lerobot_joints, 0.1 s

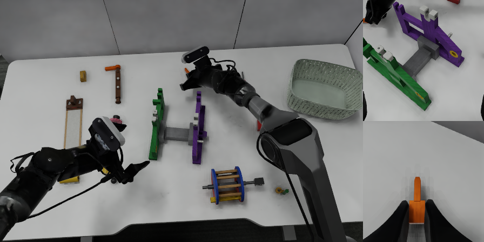R joints 23 148 -115 19 19 -23, 578 -27 28, 59 38 -71, 51 -86 -4, 13. L joints -11 71 -37 -60 33 93, 275 131 191, 44 -60 -67, -85 -52 -8, 99. Camera 14 11 861, 43 0 -90, -4 -100 -2
{"right_j1.pos": 23.4, "right_j2.pos": 148.3, "right_j3.pos": -114.8, "right_j4.pos": 19.0, "right_j5.pos": 18.6, "right_j6.pos": -22.9, "right_grip.pos": 13, "left_j1.pos": -11.3, "left_j2.pos": 71.5, "left_j3.pos": -37.0, "left_j4.pos": -60.5, "left_j5.pos": 33.2, "left_j6.pos": 92.6, "left_grip.pos": 99}

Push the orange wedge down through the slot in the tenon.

{"right_j1.pos": 21.3, "right_j2.pos": 142.2, "right_j3.pos": -110.6, "right_j4.pos": 22.4, "right_j5.pos": 24.4, "right_j6.pos": -12.9, "right_grip.pos": 0, "left_j1.pos": -24.5, "left_j2.pos": 84.3, "left_j3.pos": -47.3, "left_j4.pos": -50.2, "left_j5.pos": 24.1, "left_j6.pos": 90.0, "left_grip.pos": 100}
